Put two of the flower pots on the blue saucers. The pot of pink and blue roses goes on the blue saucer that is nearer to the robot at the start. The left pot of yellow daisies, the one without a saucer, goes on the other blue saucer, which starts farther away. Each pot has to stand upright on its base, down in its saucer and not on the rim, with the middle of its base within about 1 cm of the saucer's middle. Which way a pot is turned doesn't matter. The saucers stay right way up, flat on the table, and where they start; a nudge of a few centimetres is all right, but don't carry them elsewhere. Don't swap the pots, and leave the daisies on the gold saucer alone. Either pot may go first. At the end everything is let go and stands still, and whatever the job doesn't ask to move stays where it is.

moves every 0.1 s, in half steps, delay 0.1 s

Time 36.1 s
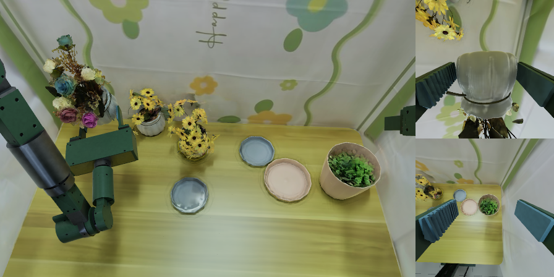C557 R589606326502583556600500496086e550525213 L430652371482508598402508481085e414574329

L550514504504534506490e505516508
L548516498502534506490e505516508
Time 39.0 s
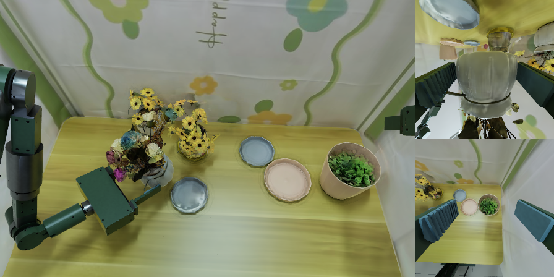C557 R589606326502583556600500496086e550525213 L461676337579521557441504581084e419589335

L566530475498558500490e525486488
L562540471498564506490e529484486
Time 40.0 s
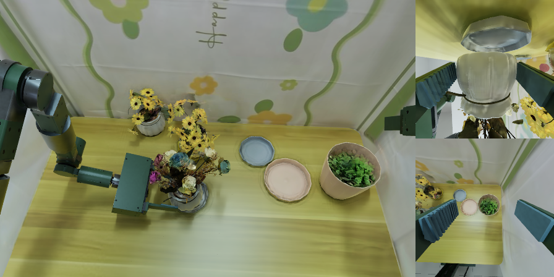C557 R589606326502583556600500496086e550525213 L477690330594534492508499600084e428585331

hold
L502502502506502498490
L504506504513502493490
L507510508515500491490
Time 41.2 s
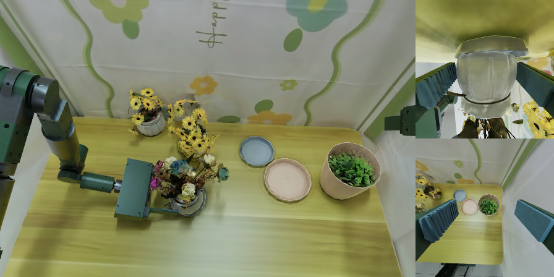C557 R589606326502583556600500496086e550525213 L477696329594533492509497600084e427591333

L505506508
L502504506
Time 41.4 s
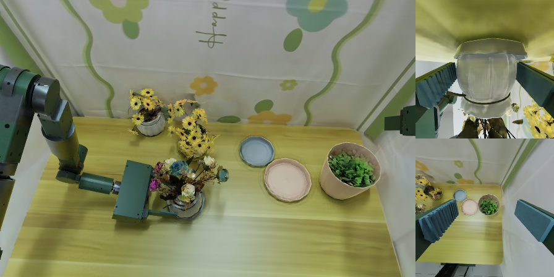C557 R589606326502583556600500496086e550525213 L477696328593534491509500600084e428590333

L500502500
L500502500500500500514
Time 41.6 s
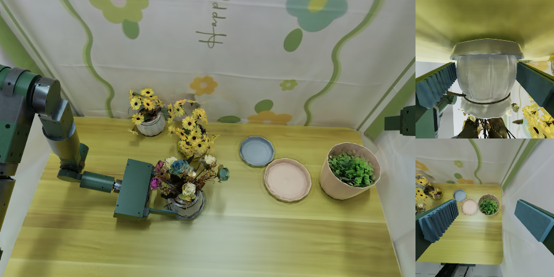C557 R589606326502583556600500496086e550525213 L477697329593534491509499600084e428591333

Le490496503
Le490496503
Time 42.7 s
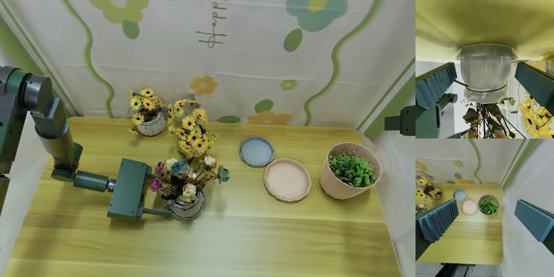C557 R589606326502583556600500496086e550525213 L473696329594534491510499600086e424590334

L489464487500486500500
L492434475500474500500
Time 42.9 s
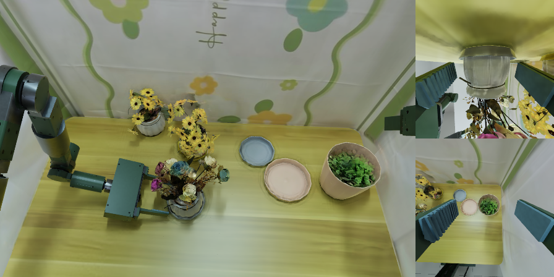C557 R589606326502583556600500496086e550525213 L471694328594534493508500600086e422589334

L495456484500484500500
L498488498
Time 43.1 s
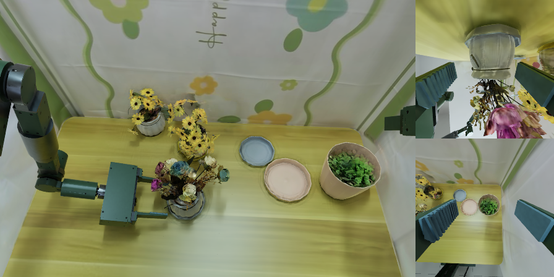C557 R589606326502583556600500496086e550525213 L470688325594534501500500600086e421583332

hold
hold
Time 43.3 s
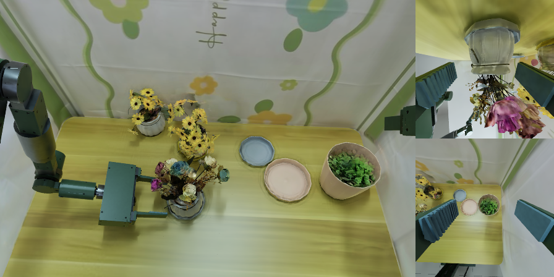C557 R589606326502583556600500496086e550525213 L470687325594534502499499600086e421582332

hold
L496502504496496502500e504500500
L489508515490482505500e510504499
L476514530486464505500e514510501
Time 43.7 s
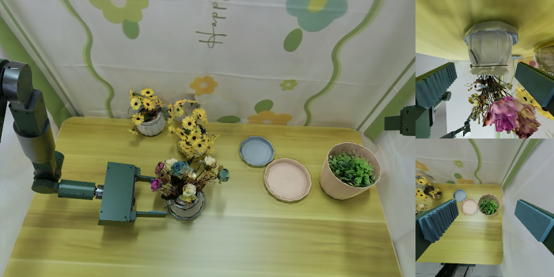C557 R589606326502583556600500496086e550525213 L469688326594535505495502600086e421582332

L459520541483448507500e520516500
L441524547483440511500e524516500
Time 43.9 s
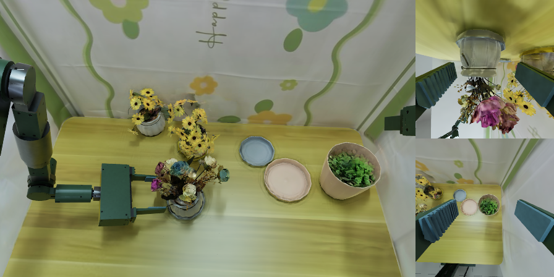C557 R589606326502583556600500496086e550525213 L466689331591538518478507597086e423583332

L425524548487438513500e526516498
L415520545491440513500e524516498
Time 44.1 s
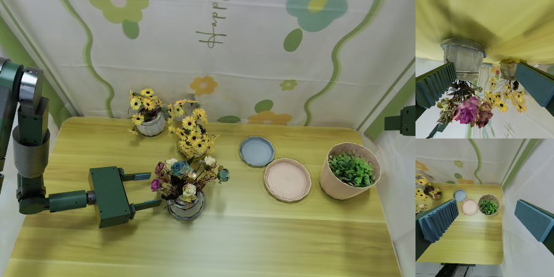C557 R589606326502583556600500496086e550525213 L458692336583543536455511589086e425585332

L415516537495446512500e522514498
L428508528497458512500e518510499
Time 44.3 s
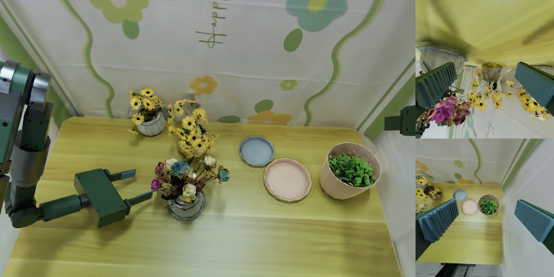C557 R589606326502583556600500496086e550525213 L449694340571548552436512576086e428586331

L455504516499476508500e510504497
L484500503500492502500e502504500
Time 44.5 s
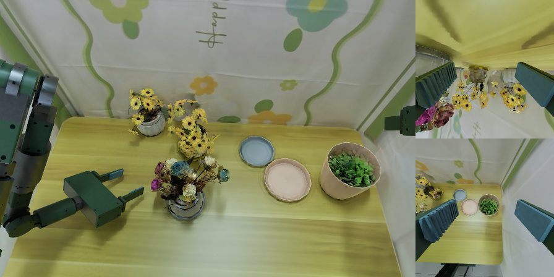C557 R589606326502583556600500496086e550525213 L442695343561552560426510567086e429587331

hold
hold
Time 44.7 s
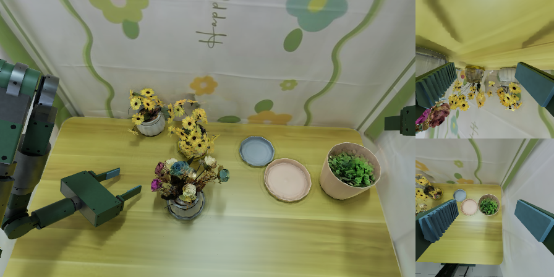C557 R589606326502583556600500496086e550525213 L441695343559552561425509565086e430587331

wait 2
L500502506502498500500e500502500
L504504520506496502500e500502500
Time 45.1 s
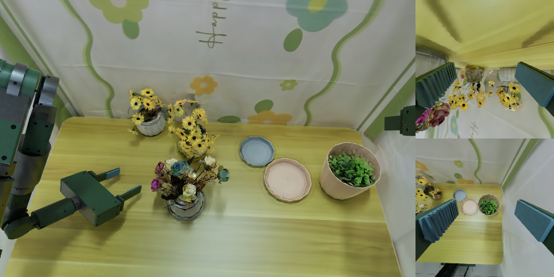C557 R589606326502583556600500496086e550525213 L441695343559552562424509565086e430587331

L507506536508494501500e500500500
L508506550512490501500e500502500
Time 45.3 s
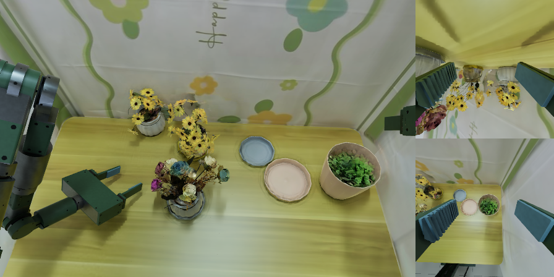C557 R589606326502583556600500496086e550525213 L441695346558550564423507564086e430588331

L511504561516484503500e500504500
L511504569516480503500e498502500
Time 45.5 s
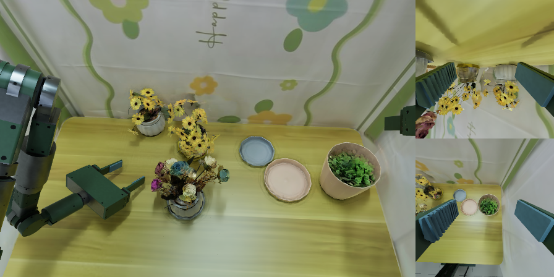C557 R589606326502583556600500496086e550525213 L443695352554547570420503560086e430588331

L512502571514478501500e496502500
L513500569514476499500e496504500
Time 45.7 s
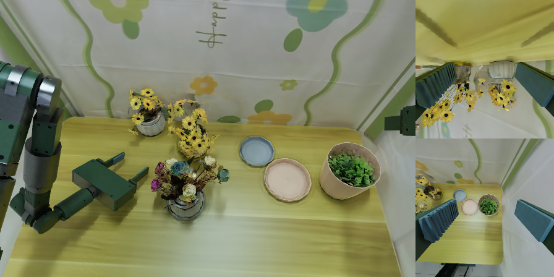C557 R589606326502583556600500496086e550525213 L444696360548543576416499554086e430588331

L511500565512474497500e498506502
L509500560508472495500e496504500
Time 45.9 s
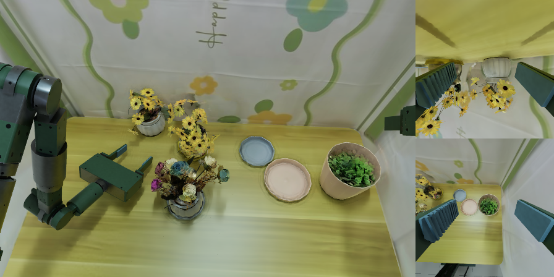C557 R589606326502583556600500496086e550525213 L445696368541539583411497545086e429589331

L508500550506472496500e496502500
L505500540504476496500e496502500
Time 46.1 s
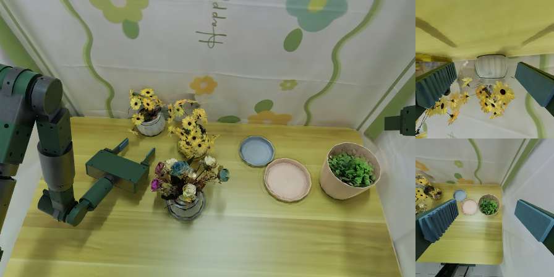C557 R589606326502583556600500496086e550525213 L446696374532536588407497535086e429589332

L504502530502480496500e496502500
L502502520500484496500e496500500
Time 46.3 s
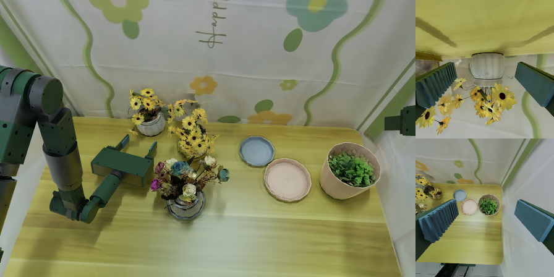C557 R589606326502583556600500496086e550525213 L447696378525534591404498527086e429590332

L501502510498490498500e498500500
Le500500500
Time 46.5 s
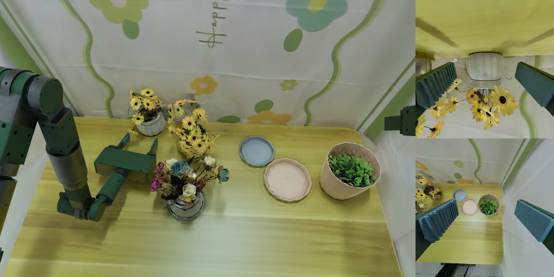C557 R589606326502583556600500496086e550525213 L447696379521534592402500522086e428590332

hold
hold
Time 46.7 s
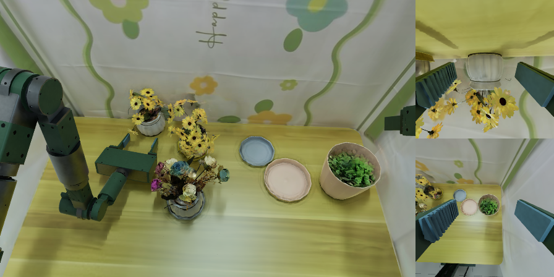C557 R589606326502583556600500496086e550525213 L447696380520535592402500521086e428590332

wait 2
L503500512
L506500524
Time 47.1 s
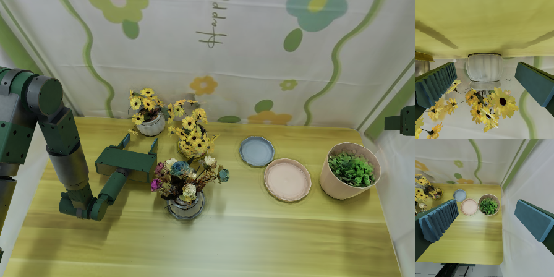C557 R589606326502583556600500496086e550525213 L447696380520535592402500521086e428590332

L506500526
L506500526
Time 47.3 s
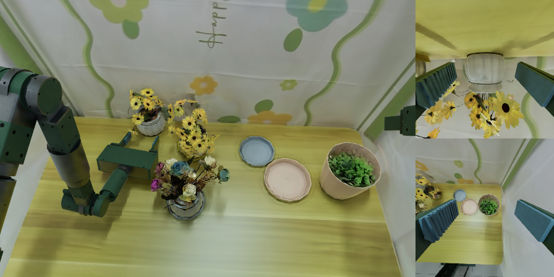C557 R589606326502583556600500496086e550525213 L448697383520535592402500521086e428589332

L506500526
L506500526502500498500
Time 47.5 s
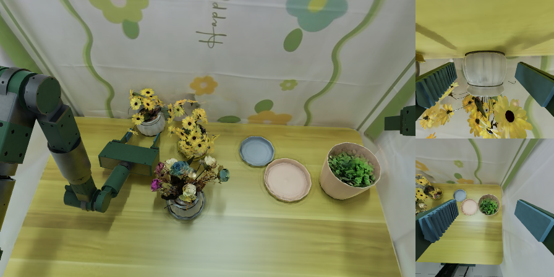C557 R589606326502583556600500496086e550525213 L448697385520535592402500521086e428589332

L505500518
L503502516
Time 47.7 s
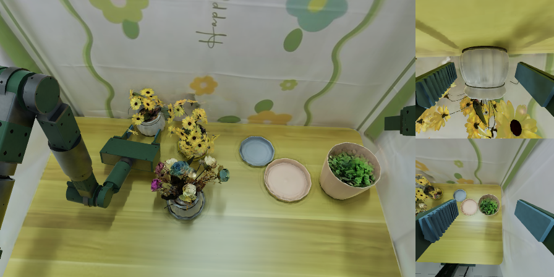C557 R589606326502583556600500496086e550525213 L449696389520534592402500521086e427589332

L506504524
L506504526
